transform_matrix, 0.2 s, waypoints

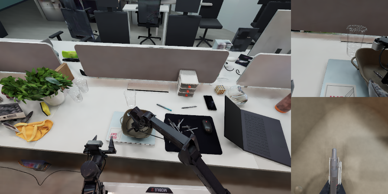R 389 146 48, 29 29 -91, 59 -80 -7, 9. L 251 309 165, 100 0 -4, 0 -100 7, 86. Camera -43 72 859, 66 2 -75, 4 -100 1
right matrix: 0.750 0.594 0.292 0.389 0.521 -0.802 0.293 0.146 0.408 -0.068 -0.911 0.048; gripper: 0.009
left matrix: 0.041 0.002 0.999 0.251 0.072 -0.997 -0.001 0.309 0.997 0.072 -0.041 0.165; gripper: 0.086

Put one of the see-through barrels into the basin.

right matrix: 0.749 0.599 0.285 0.386 0.521 -0.797 0.306 0.148 0.411 -0.081 -0.908 0.050; gripper: 0.000
